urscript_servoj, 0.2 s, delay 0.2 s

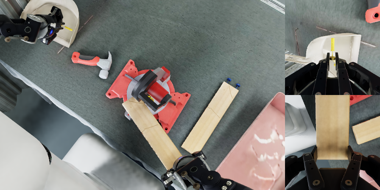R joints -95 -47 144 -124 17 13 33, 258 -229 114, 6 14 -99, 93 -37 1, 61. L joints -56 59 -92 -88 -72 -16 -39, 445 383 90, 52 14 -84, -84 -6 -53, 15. Camera 138 -179 1102, 24 16 -96, 56 -83 0
servoj([-1.6533, -0.8204, 2.5210, -2.1627, 0.2956, 0.2313, 0.5846]) # right
rq_move(81) # right
servoj([-0.9691, 1.0220, -1.6088, -1.5364, -1.2575, -0.2746, -0.6766]) # left
rq_move(213) # left

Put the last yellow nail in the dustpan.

servoj([-1.6870, -0.9630, 2.5526, -2.2580, 0.2478, 0.3576, 0.6175]) # right
rq_move(198) # right
servoj([-0.9639, 0.9336, -1.6199, -1.3006, -1.2446, -0.3023, -0.6869]) # left
rq_move(255) # left
